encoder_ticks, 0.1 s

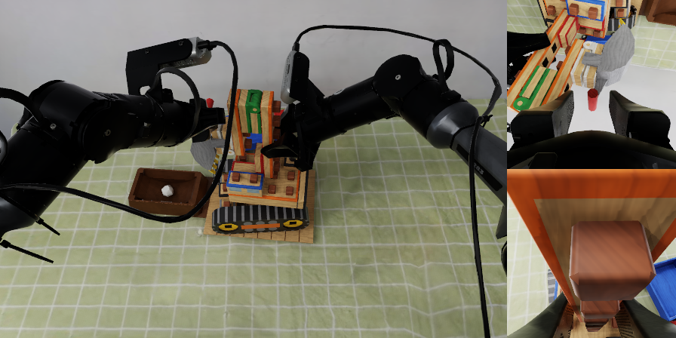R joints 19 108 -90 53 59 -80, 377 -2 223, 10 76 -64, 99 -12 1, 31. L joints -26 82 -81 0 50 -28, 358 104 300, 59 -30 -74, 12 95 -29, 38. Camera 13 -3 711, 54 5 -84, 1 -100 -5
2264,3274,1028,2650,2719,1132,31,1748,2983,1123,2049,2622,1730,38

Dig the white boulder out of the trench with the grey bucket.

2264,3274,1028,2650,2719,1132,27,1747,2996,1133,2047,2605,1735,39
